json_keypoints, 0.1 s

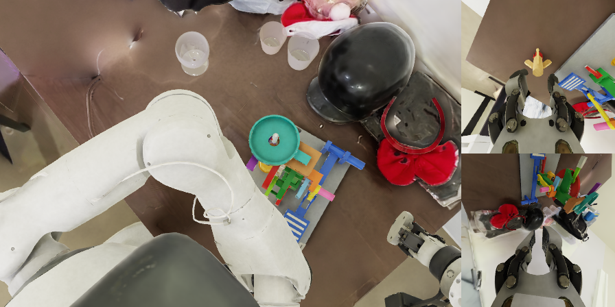R 436 -186 302, 13 61 -78, -37 76 53, 13. L 224 -91 101, 0 0 -100, 73 69 0, 37. Camera 203 -3 1264, 13 12 -98, 69 -72 0
{"right": {"points": [420.6, -258.4, 396.0, 442.6, -198.2, 293.2, 430.3, -173.0, 310.6]}, "left": {"points": [223.8, -91.2, 220.7, 244.5, -71.2, 100.8, 202.9, -110.4, 100.7]}}

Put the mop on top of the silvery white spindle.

{"right": {"points": [420.5, -258.8, 395.7, 442.6, -198.4, 293.0, 430.3, -173.4, 310.4]}, "left": {"points": [223.7, -91.2, 203.0, 243.3, -70.1, 83.0, 201.5, -109.5, 83.0]}}
